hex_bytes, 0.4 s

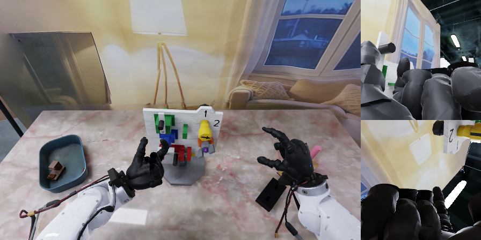R 245 453 353, -96 -2 27, -21 68 -70, 60, tips -33 -115 184, -29 -190 189, -18 -134 104, -4 -136 98, 14 -135 95. L -73 434 349, 5 -61 79, 100 4 -3, 32, tips 7 132 196, 9 175 184, 1 131 108, 14 131 99, 30 132 94. Camera 720, 0 71 71, 100 0 0

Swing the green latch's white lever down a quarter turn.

8008008008008008005D98008008008008008008008008008008008008008008007DA88882A8157B37DEA20800800800800800800800800800800800800800800800
